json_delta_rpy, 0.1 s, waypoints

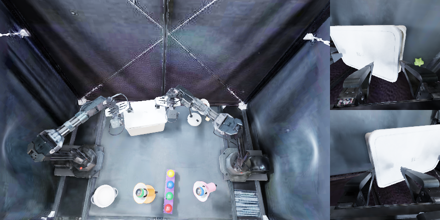R 286 12 208, -6 39 -92, -16 91 39, 62. L 243 213 218, 9 -40 -91, -19 89 -41, 62. Camera -219 6 1230, 44 -1 -90, 2 -100 3

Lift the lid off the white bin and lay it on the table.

{"right": {"position": {"x": -42.4, "y": -3.6, "z": 7.9}, "rotation": {"roll": 1.4, "pitch": -0.1, "yaw": 1.9}}, "left": {"position": {"x": -27.5, "y": -17.4, "z": 0.7}, "rotation": {"roll": -0.8, "pitch": 0.5, "yaw": -0.5}}}
